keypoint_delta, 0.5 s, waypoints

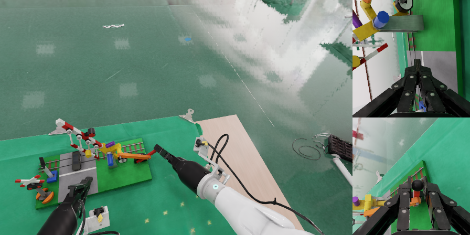R 0 650 381, -58 42 70, 62 79 3, 18. L -218 671 268, 4 49 87, 3 87 -49, 0. Camera 742, 7 77 63, 100 -9 0

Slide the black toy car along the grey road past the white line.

R500501500505504500497494500 L487496522489504498486504499
